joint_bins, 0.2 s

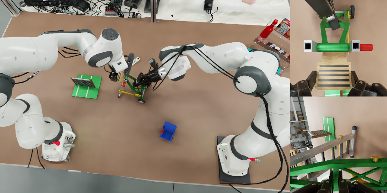R joints 26 34 28 -114 92 143 -42, 327 90 132, -27 85 -46, -5 -49 -87, 11. L joints -65 -7 20 -136 6 128 48, 341 195 212, 1 5 -100, -99 15 0, 69. Camera -186 -4 1162, 39 2 -92, 8 -100 1

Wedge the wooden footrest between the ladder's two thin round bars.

128 128 128 128 128 128 128 1 128 130 127 129 127 129 128 83
